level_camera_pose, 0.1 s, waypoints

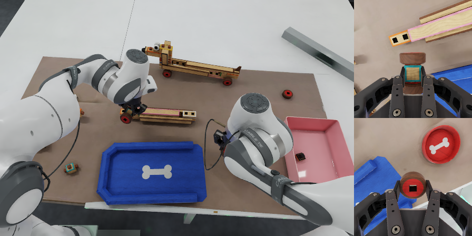R 209 796 329, 2 100 5, 83 1 -56, 51. L -190 834 523, -23 97 1, 91 21 -37, 31. Camera 975, 2 86 51, 100 -2 0
R552699332502600505583501444051 L452709381477597501591521463031

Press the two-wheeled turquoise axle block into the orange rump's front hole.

R538701333500600500585500448012 L450706385482598506593519470000
